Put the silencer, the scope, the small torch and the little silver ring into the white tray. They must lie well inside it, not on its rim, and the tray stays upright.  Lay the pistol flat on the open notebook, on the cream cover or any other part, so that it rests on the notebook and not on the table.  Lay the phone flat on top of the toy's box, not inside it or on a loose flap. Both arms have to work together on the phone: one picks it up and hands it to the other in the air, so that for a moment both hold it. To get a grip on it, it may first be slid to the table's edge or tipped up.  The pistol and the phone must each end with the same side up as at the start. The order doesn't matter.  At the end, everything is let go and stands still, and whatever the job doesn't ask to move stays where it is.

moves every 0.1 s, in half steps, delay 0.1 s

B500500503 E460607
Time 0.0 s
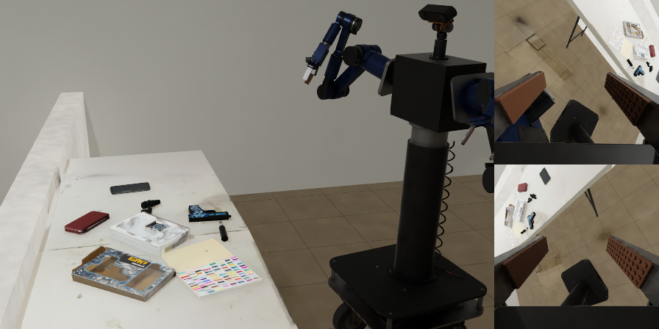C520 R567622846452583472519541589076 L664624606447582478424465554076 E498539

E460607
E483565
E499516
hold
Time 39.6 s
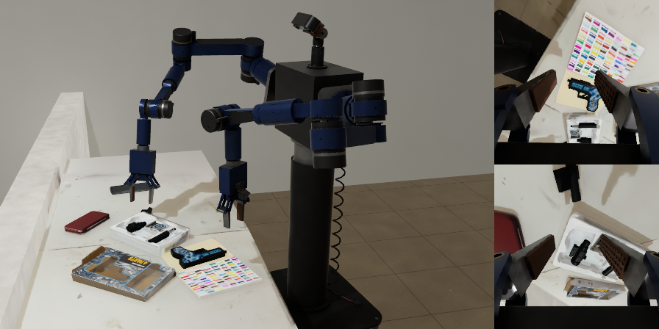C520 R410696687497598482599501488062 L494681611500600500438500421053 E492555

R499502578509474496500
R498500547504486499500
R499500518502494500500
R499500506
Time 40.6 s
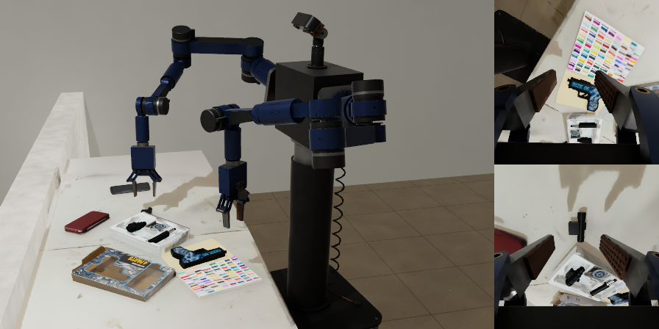C520 R410702699500599486600500500062 L494681611500600500438500421053 E492555

R503580503500502498500
R503562503
R504542501
R502520500500500500463
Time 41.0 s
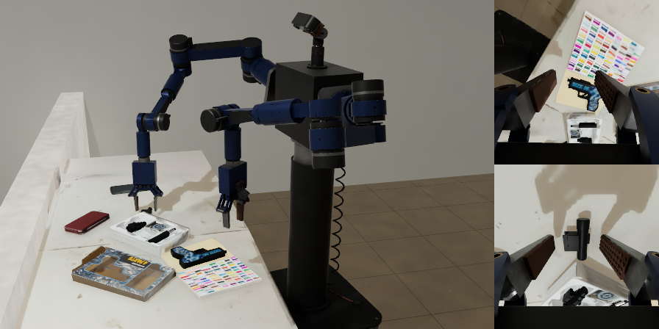C520 R410714700500599486600499499062 L494681611500600500438500421053 E492555

R502506500500500500463
R500500500500500500473
R500500500500500500489
R500500500500500500489
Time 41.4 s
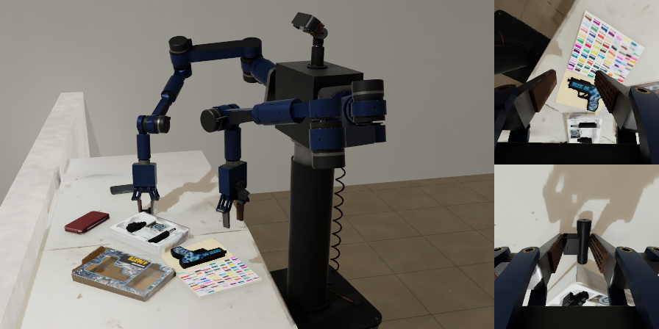C520 R410715700500599486600500499036 L494681611500600500438500421053 E492555

R500500500500500500489
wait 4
R500468500500498502490
R500436500500494502490
R499424471493472511490
R504426443487454519490
R512456410487450519490
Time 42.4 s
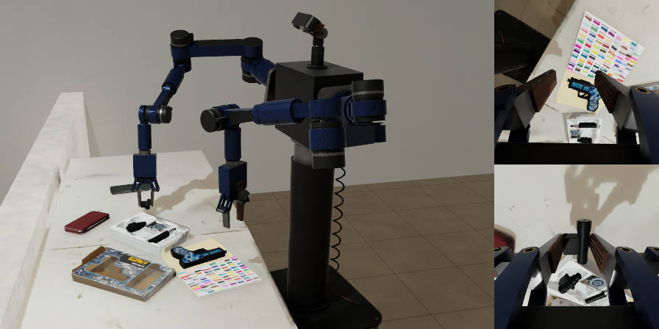C520 R412702694497598481598507519036 L494681611500600500438500421053 E492555

R516484387489452520490
R523494376489452520490
R522494378489452520490
R522494378489452518490
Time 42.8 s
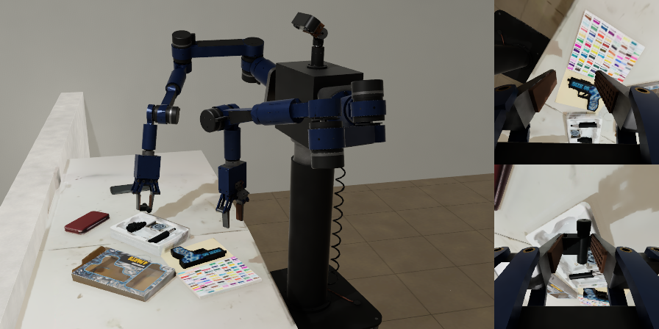C520 R414699670490595470583524551036 L494681611500600500438500422053 E492555

R522494378489452518490
R518522410489456518490
R514548444490458516490
R507552479494476507490
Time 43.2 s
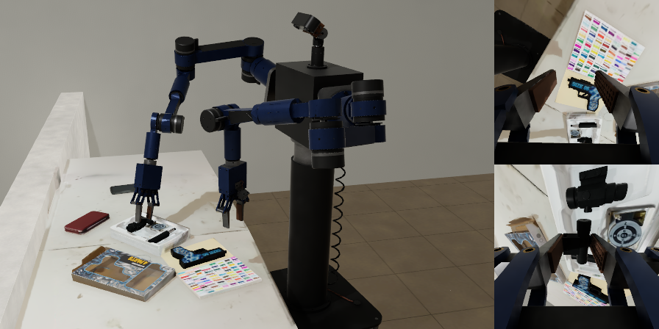C520 R417702649490591459556539573036 L494681611500600500438500421053 E492555

R505542497
R502522500
R500506500
hold
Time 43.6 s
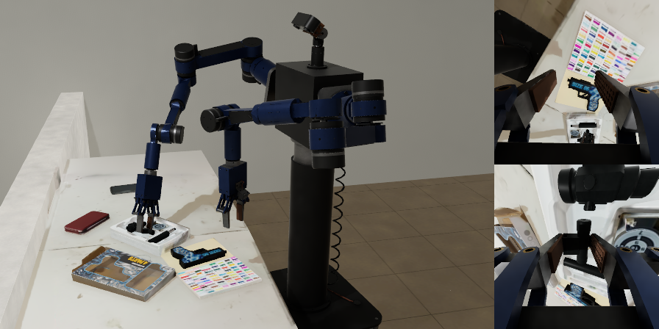C520 R418708649491590458554540574036 L494681611500600500438500421053 E492555

hold
hold
R500500500500500502514
R502500500500500502509
R500500500500500500507
